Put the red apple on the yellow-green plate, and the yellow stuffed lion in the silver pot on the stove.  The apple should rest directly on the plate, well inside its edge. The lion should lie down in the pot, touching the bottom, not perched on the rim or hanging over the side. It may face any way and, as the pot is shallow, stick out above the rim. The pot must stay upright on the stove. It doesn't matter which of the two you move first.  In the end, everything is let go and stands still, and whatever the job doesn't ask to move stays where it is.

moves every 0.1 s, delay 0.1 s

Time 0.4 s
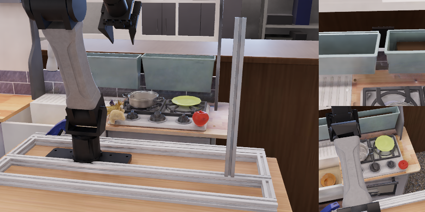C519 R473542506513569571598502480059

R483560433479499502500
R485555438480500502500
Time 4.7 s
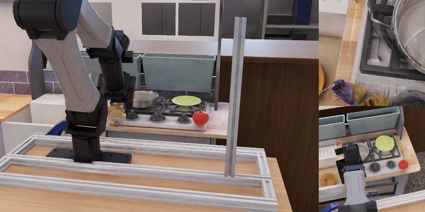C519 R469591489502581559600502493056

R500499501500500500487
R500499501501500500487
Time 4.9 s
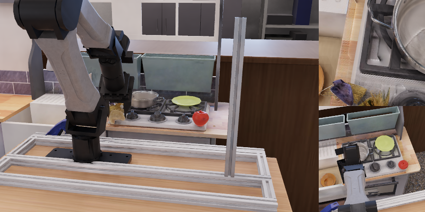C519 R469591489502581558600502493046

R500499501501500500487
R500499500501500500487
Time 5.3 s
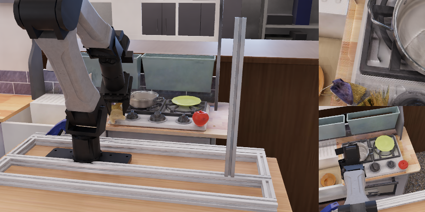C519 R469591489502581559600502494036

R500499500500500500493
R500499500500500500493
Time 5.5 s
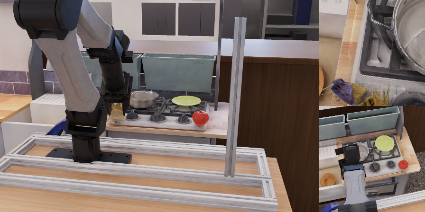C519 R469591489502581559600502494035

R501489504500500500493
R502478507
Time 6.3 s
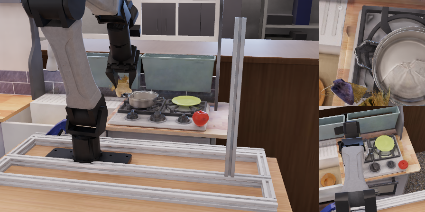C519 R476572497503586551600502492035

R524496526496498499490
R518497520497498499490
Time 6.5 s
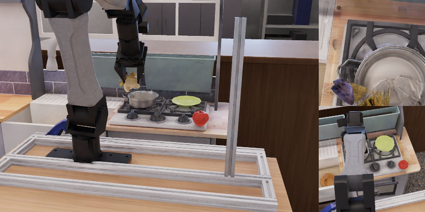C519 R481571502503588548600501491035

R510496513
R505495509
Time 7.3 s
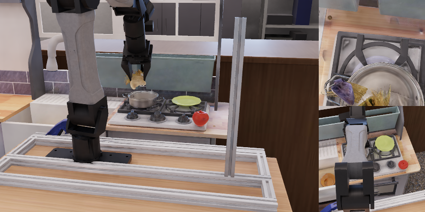C519 R484570506503589546600500493035

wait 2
R504511507
R508522514
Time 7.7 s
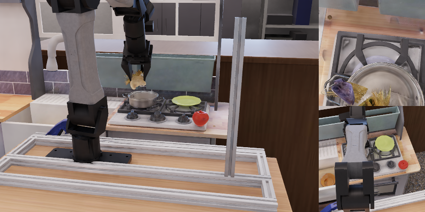C519 R484571506503589546600500493035

R508532516
R505538510
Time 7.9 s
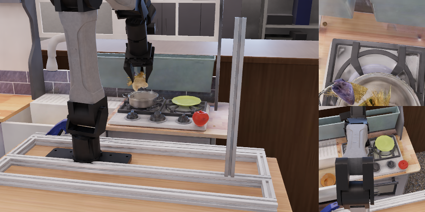C519 R486573510504588548600500493035

R501535501
R497534493496499502490
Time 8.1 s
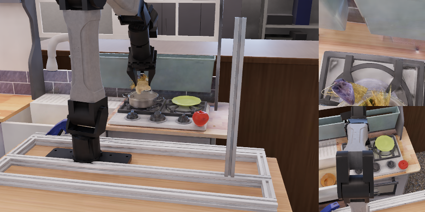C519 R488577514504587549600499493035

R496525490496500502490
R496517491497500501490
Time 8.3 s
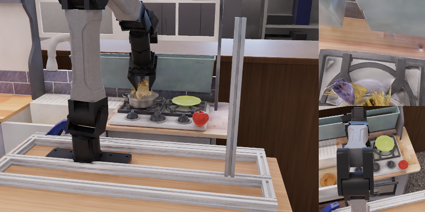C519 R488581514504587548600500493035

R497512491
R497511492
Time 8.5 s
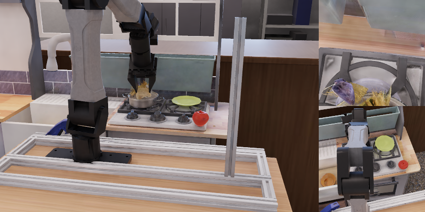C519 R488582514504587548600500493035

R496511491
R496511491
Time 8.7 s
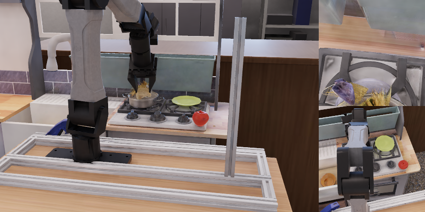C519 R488582514504587548600500493035

R497509493
R499504496
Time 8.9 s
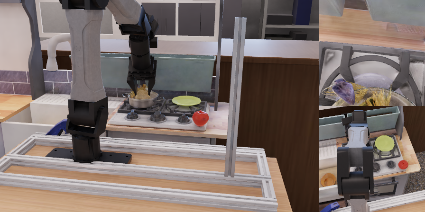C519 R487584512503588547600500493035

hold
hold
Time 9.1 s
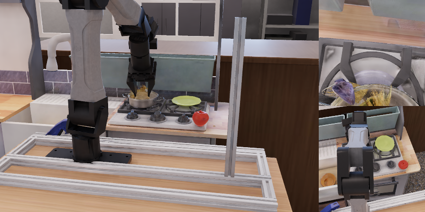C519 R487585512503589546600500493035

hold
hold
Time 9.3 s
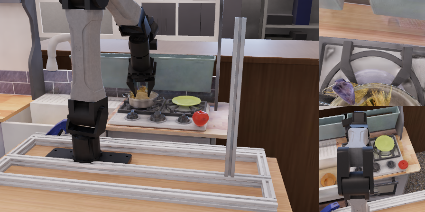C519 R487585512503589546600501493035

hold
R500499500500500500516
R500499500500500500516
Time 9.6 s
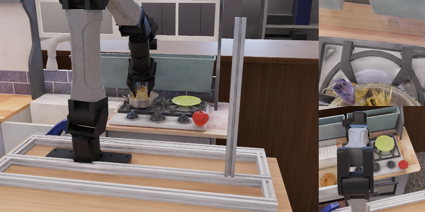C519 R487585512503589546600501493036

R500499501500500500512
hold
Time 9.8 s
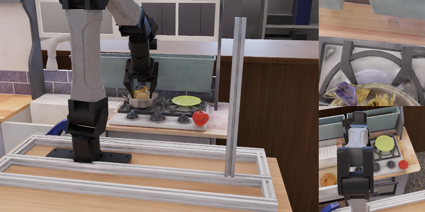C519 R487585512503589546600501493051

hold
hold
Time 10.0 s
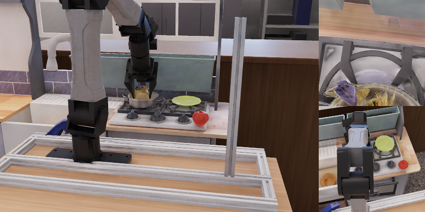C519 R487585512503589546600501493049

hold
R502487504
R503474508
R507451506
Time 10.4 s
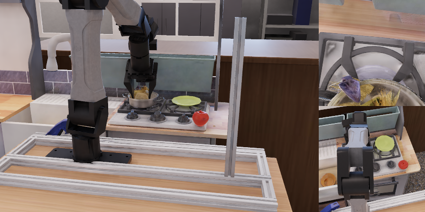C519 R486584510502590544600501493049

R511433504505500498500
R525445482507501498500
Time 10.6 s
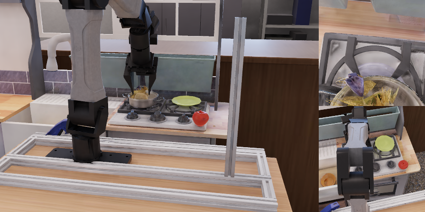C519 R487578510501591541600502493049

R537459465510502497500
R544477450508502497500
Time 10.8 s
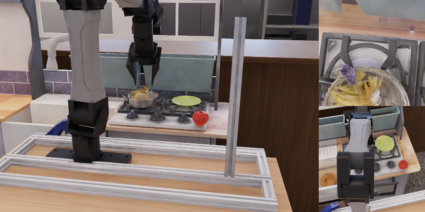C519 R491570506503590544599502490049

R541492443505500498500
R537502440503498500500
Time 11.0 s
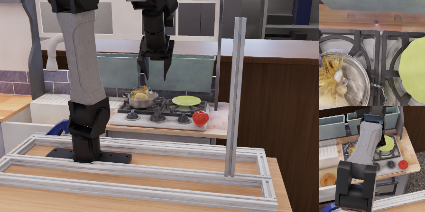C519 R501566497507588547599500484049

R537503441504497500500
R536501443506496499500
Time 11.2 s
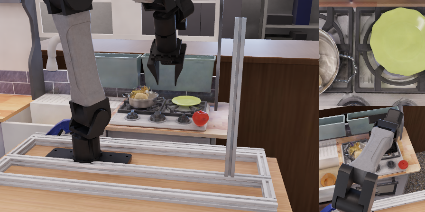C519 R508567486508588546598501480049

R536499446506495498500
R532499454506494497500
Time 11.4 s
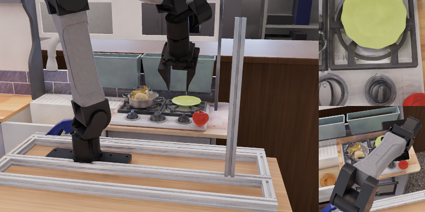C519 R515568475509588547597502477049

R530499462506493497500
R524498476505493497500
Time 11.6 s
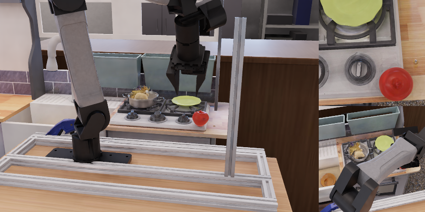C519 R520568465509587549597503476049

R522495485505494496500
R515492496504494496500
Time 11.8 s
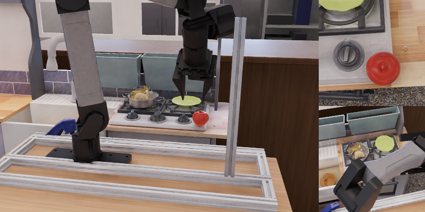C519 R523569460508586550597504477049

R510492501504496496500
R506493504503497497500
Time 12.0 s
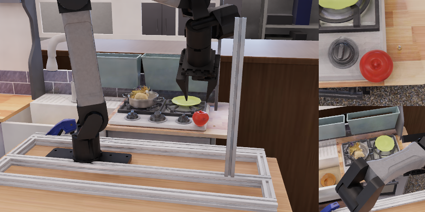C519 R525569459509586551598503479049

R505494504502498498500
R505494503
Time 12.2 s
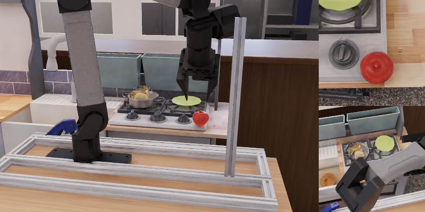C519 R525569459508585552598503480049

R505494503
R505495502
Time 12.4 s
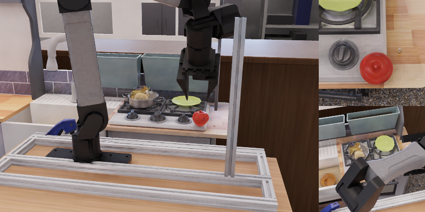C519 R525568459509585552598502481049

R503497501
hold
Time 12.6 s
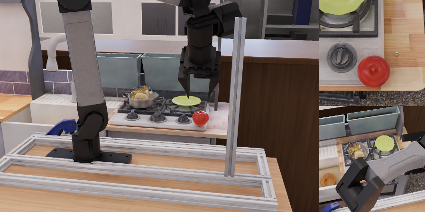C519 R526567460509584553598501481049

hold
hold
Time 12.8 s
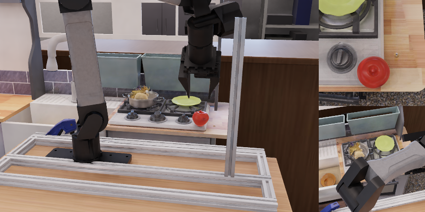C519 R526567460509584553598501481049

hold
R503507512500500500524
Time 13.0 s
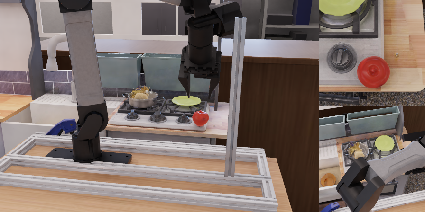C519 R526567460509584553598501481049

R505513525500500500524
R508524544500501501511
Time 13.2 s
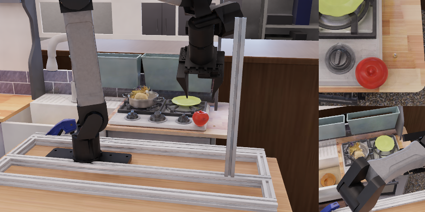C519 R528568461510584554598500482069

R504534556499502504500
R498544543497504506500
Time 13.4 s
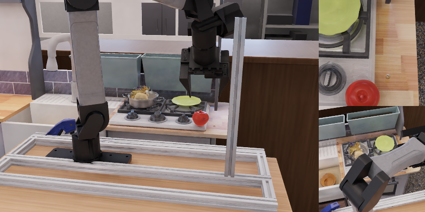C519 R532570470512582556599496484073

R492549526496505507500
R489546507495506507500
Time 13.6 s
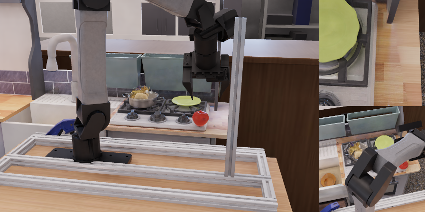C519 R533575479512581557599496485073

R488541500495505506500
R488536498495503505500
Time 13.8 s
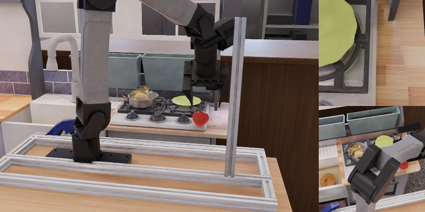C519 R534581480511582556598498483073

R488533498496502504500
R487525498496501504500
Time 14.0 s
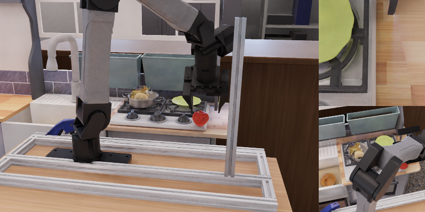C519 R534585480512582556598499482073

R486518497496501504500
R488513498497501503500
